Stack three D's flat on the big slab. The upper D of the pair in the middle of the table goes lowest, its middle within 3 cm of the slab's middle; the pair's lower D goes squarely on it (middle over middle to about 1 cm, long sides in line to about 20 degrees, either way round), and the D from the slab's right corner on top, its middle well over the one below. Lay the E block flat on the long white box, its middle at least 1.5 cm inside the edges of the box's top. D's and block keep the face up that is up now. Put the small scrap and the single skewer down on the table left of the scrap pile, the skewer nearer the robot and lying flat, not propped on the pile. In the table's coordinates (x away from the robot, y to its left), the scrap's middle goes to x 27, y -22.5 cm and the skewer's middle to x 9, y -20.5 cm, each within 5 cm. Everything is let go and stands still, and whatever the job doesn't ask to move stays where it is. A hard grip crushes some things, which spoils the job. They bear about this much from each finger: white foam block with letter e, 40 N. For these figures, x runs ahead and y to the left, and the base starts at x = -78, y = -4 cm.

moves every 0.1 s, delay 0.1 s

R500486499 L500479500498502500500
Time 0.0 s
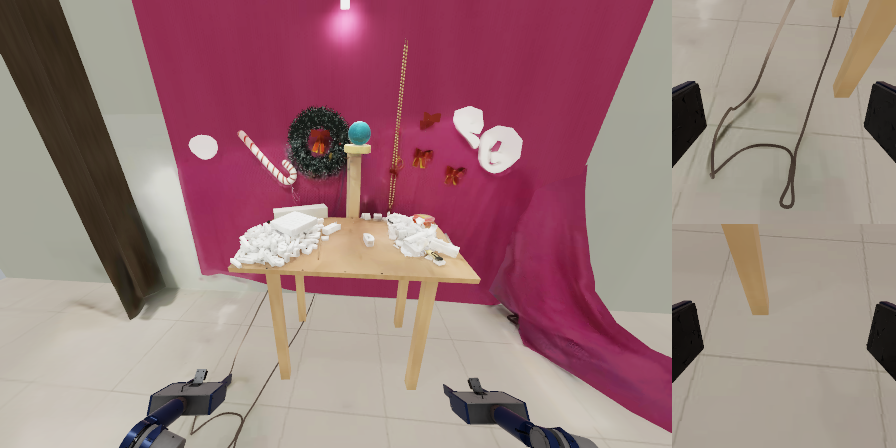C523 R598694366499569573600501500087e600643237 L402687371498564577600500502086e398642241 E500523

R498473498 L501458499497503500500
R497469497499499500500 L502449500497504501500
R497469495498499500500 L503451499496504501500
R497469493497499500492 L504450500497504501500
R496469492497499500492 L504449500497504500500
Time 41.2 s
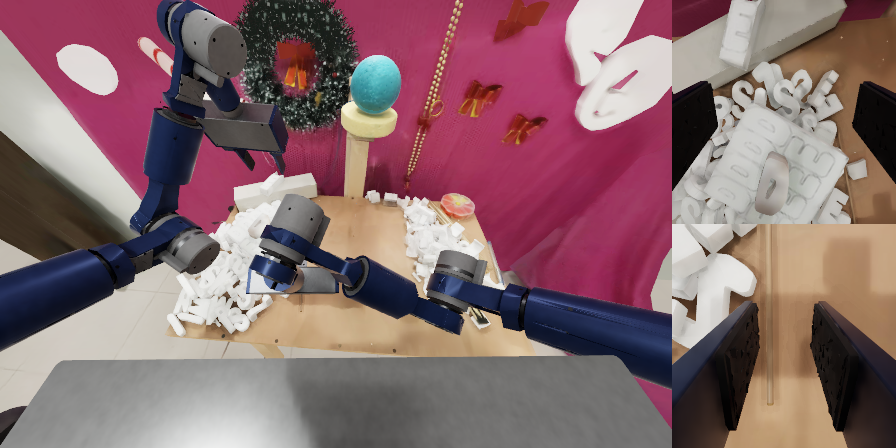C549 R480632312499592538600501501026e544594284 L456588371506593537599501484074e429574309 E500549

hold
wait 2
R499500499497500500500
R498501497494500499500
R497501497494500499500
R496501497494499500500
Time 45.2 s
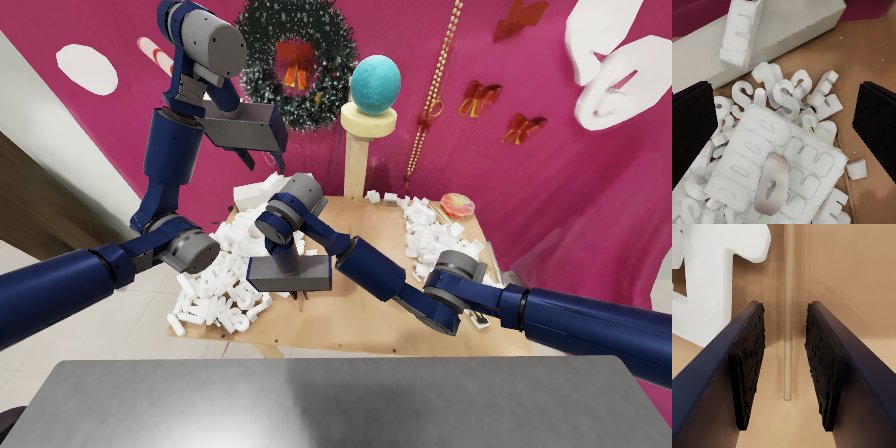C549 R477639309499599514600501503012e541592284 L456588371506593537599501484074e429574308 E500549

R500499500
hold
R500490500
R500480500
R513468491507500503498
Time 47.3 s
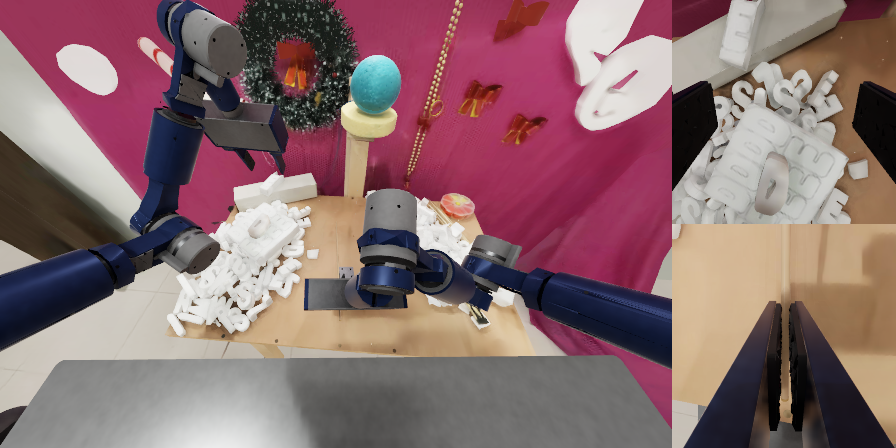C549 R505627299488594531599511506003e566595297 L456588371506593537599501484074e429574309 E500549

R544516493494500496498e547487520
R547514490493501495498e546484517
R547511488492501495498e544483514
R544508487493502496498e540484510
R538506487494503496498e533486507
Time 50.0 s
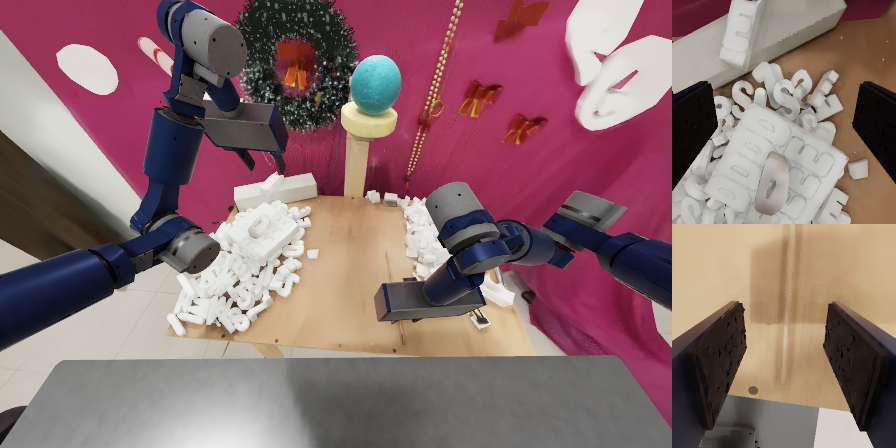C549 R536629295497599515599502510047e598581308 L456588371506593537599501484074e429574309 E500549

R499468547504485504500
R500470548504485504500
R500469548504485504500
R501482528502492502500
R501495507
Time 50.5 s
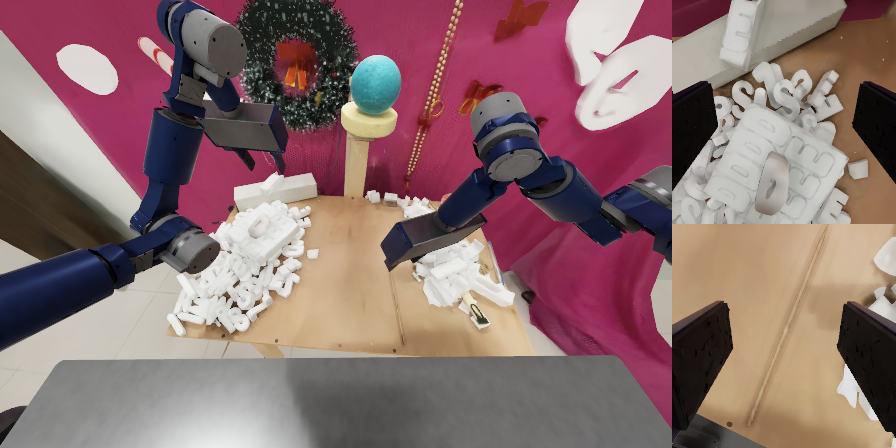C549 R535612320485597520592507538055e608569310 L456588372506593537599501484074e429574309 E500549

hold
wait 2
R494494513502500500500e492498502
R481479538508500500500e476493506
R473468552511500499500e465489508
R479473540508500499500e470490506
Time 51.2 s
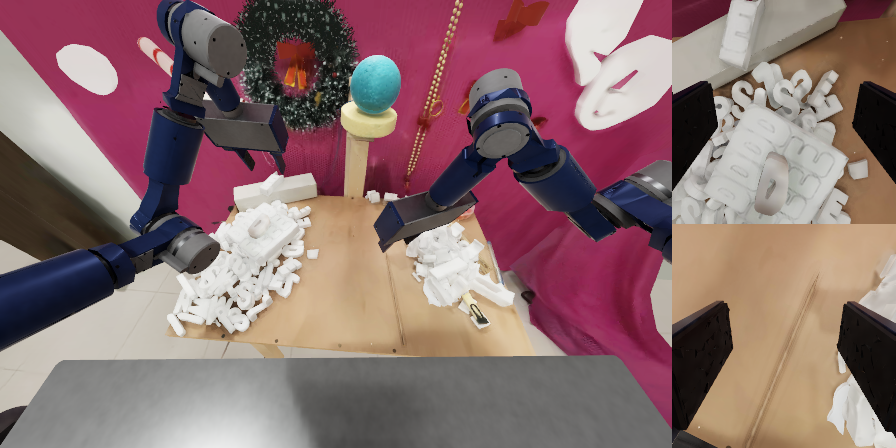C549 R530607329486595526592503539055e605567311 L456588371506593537599501484074e429574309 E500549

R490488516503500500500e486496502
R498498503
hold
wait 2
R498501500500499500500e499501500
R492504500500496500500e497505500
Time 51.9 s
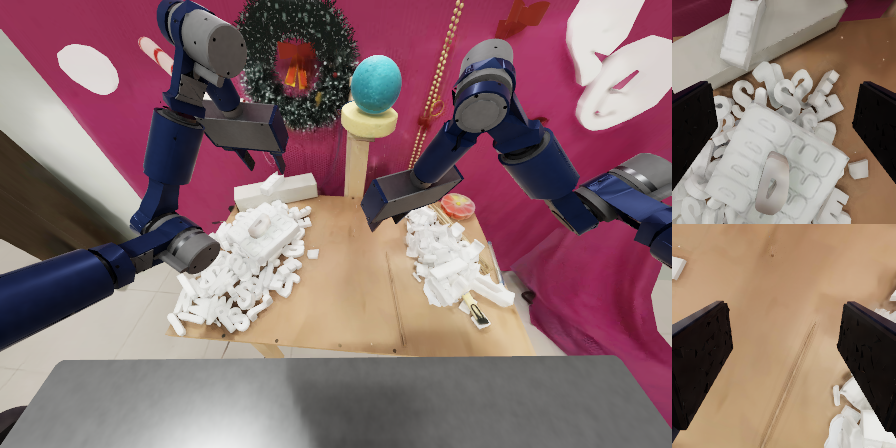C549 R526602336486594531592501540055e598566312 L456588371506593537599501484074e429574309 E500549

R485508500500491502500e496511499
R479513500500487503500e495517498
R474517499500485504500e493522497
R468519498500483505500e491525495
R465520498500482506500e490527494
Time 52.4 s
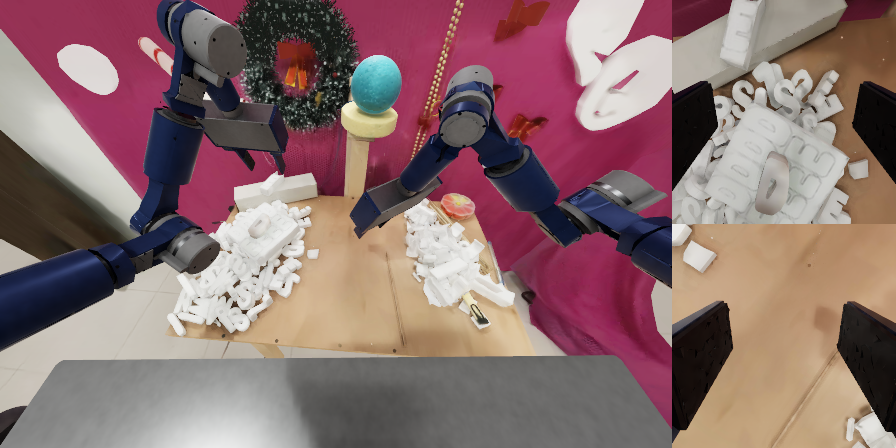C549 R516608336475593527581505559055e595574311 L456588371506593537599501484074e429574309 E500549

R464521498502480506500e489530492
R464521498503480506500e489531490
R464521498504481507500e489531488
R465520498505482507500e489530487
R468519497505483507500e490529486
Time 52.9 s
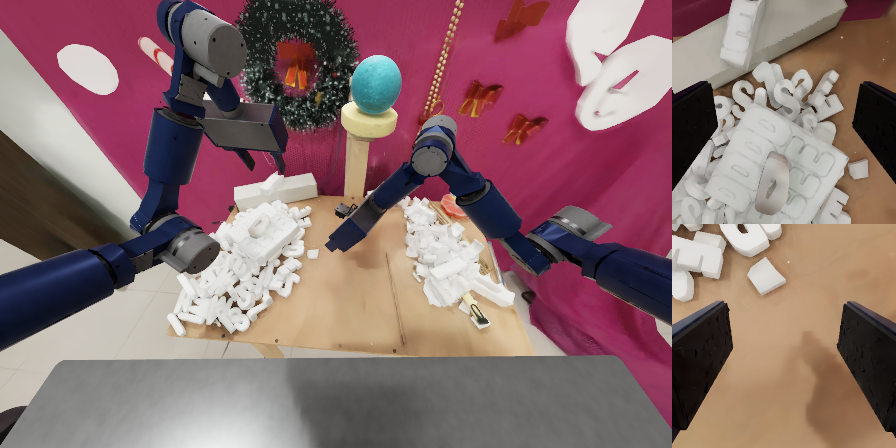C549 R497618335456588520553508584055e590589306 L456588371506593537599501484074e429574309 E500549

R471518497506485507500e490527485
R475516498506487506500e491523486
R479513499505489505500e491519487
R483511499504492504500e493515489
R488508499504494503500e495511492
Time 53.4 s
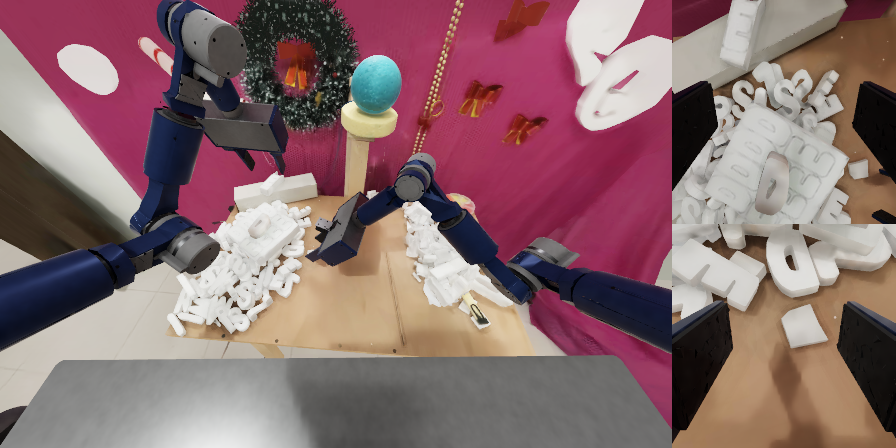C549 R484627335443580516530502595055e585601299 L456588371506593537599501484074e429574309 E500549

R493505499502497501500e497506495
R497502499e498502498
hold
hold
hold
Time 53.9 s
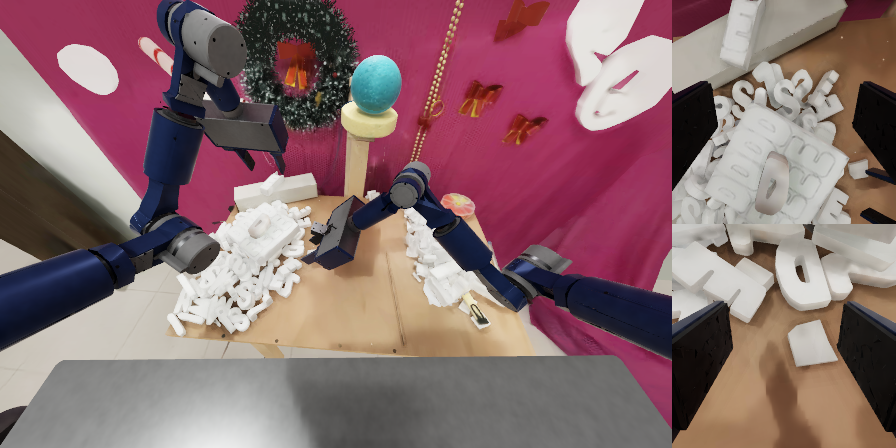C549 R481628334441579516526500597055e584603297 L456588371506593537599501484074e429574309 E500549

hold
R500503505
R500506508500499498500
R500508509500500497500
R500508508499500497500
R500510506499500497494
R500511504499500497494
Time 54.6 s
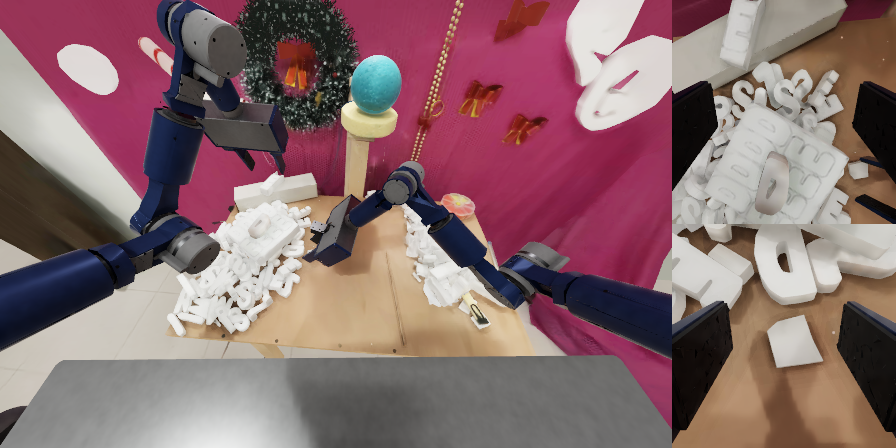C549 R481633338444582515526500597052e582602298 L456588371506593537599501484074e429574309 E500549

R500511502
R500511501
R500508500500500500495
R500505500500500500495
R500502500501500500472
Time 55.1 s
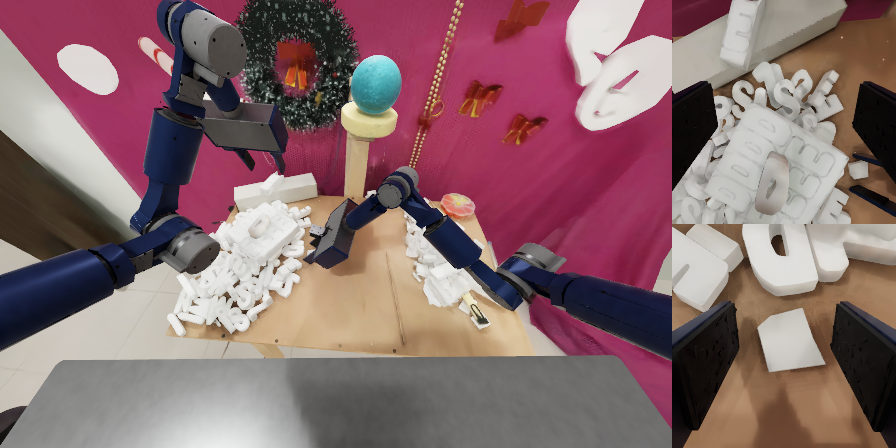C549 R481637339445583514525500597047e581603298 L456588371506593537599501484074e429574309 E500549

R500501500500500500473
R500500500500500500489
R500500500500500500493
R500490500500500500493
R500480500500500500494
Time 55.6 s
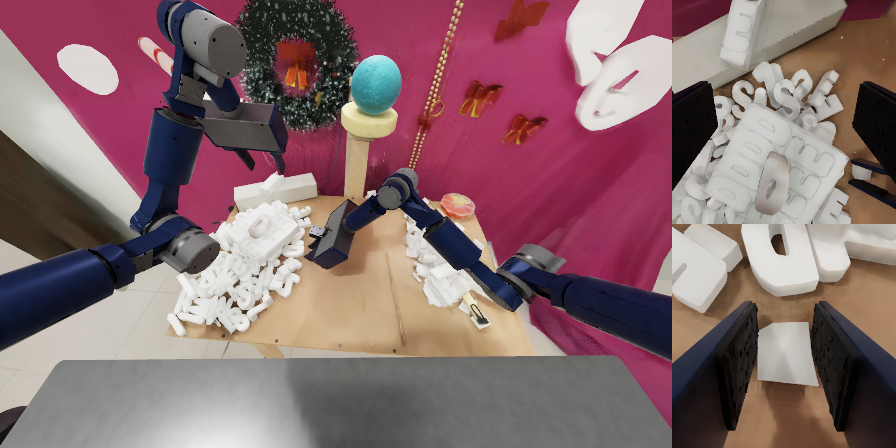C549 R481637339446583514525500597027e583603297 L456588371506593537599501484074e429574308 E500549

R515467500505505503504
R531459498509510505500
R543464498511512505500
R547468498511512506500
R529484499506507503500
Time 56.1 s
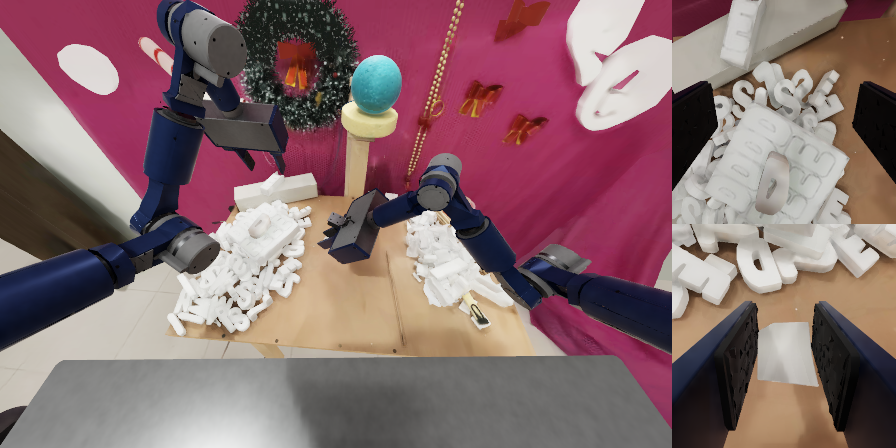C549 R494619338443575532539491592027e592603298 L456588371506593537599501484074e429574309 E500549

R508497500
hold
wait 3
R523510515496508500500e512504495
R577533543489524498500e536511485
R621548556484535496500e553512477
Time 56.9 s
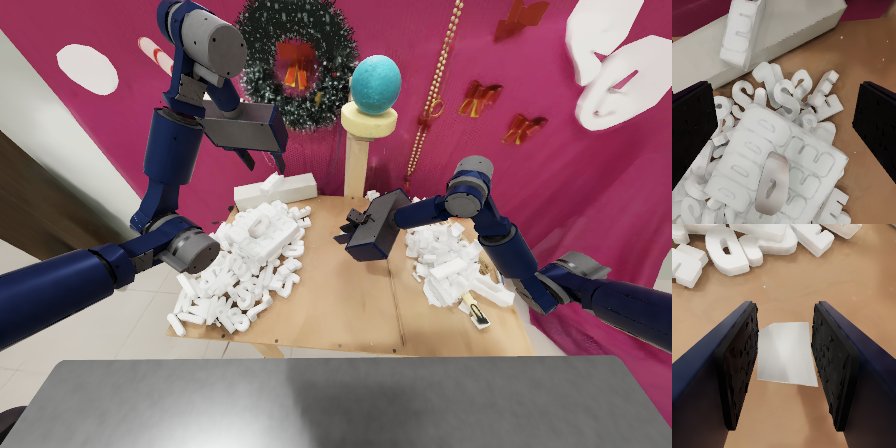C549 R507620343447575539552492585027e601606295 L456588371505593537599501484074e429574309 E500549

R606539539488529496500e545507479
R549517514495513498500e520502490
R510503502
hold
hold
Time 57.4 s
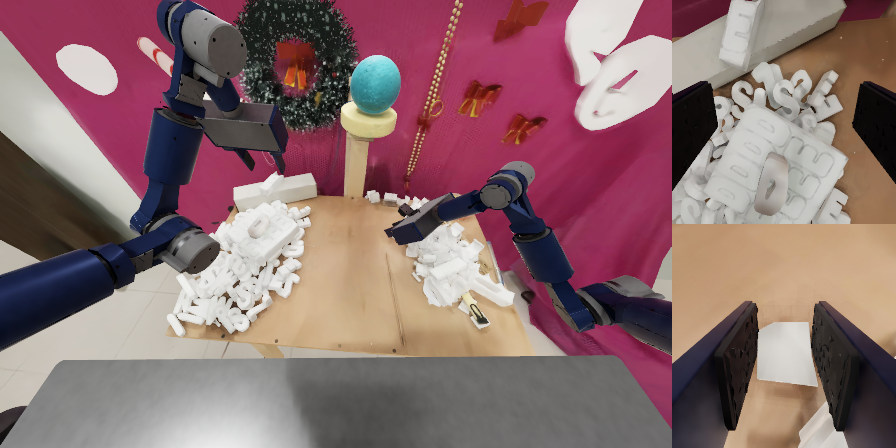C549 R540633357464583542576500565027e616609289 L456588371506593537599501484074e429574309 E500549

hold
R498503501
R497507503
R498508503
R498509501
R499507501
R500504500
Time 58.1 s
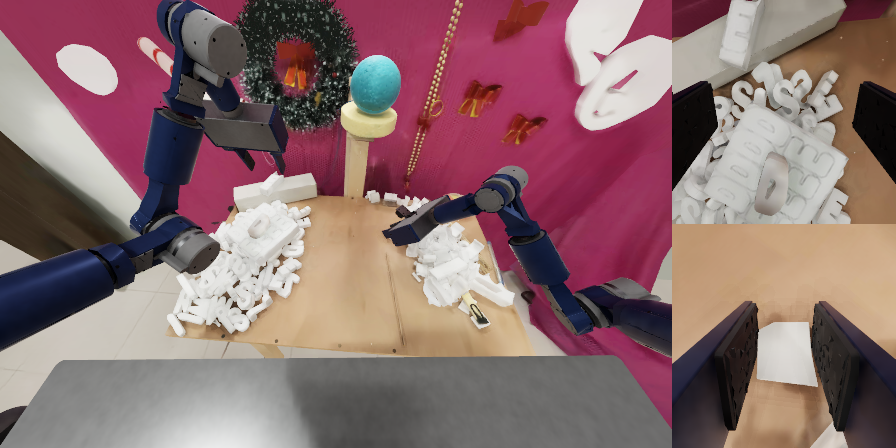C549 R539636358463583543576500565027e615610288 L456588371506593537599501484074e429574309 E500549

R500502500500500500516
R500501500500500500516
R500500500500500500507
hold
R500491500
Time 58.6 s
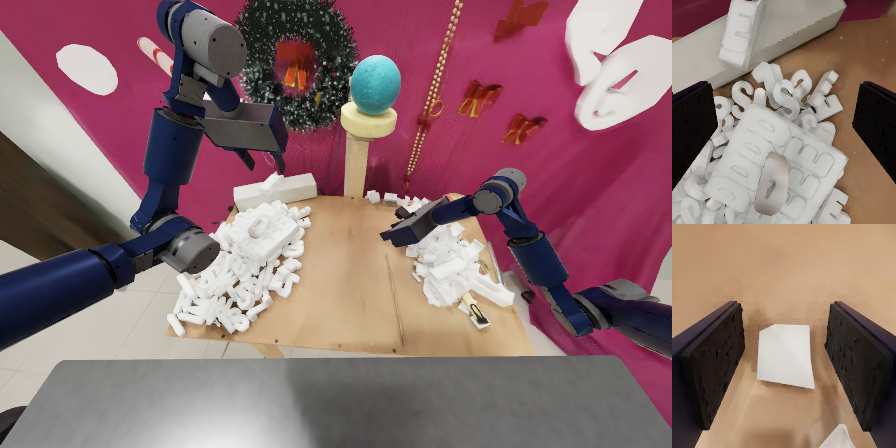C549 R538637358463583542576500565042e616610287 L456588371506593537599501484074e429574309 E500549

R500482500
R512468493506500505500
R524458484512500509500
R535463477511501508500
R538468474508500507500
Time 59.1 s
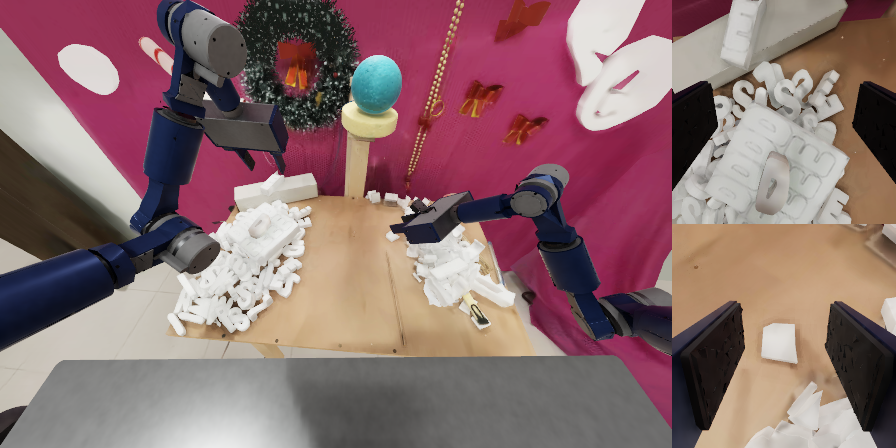C549 R545622353457574551576500565042e625609284 L456588372506593537599500484074e429574309 E500549

R540470474504500503500
R540470473
R523483485
R507496496
hold
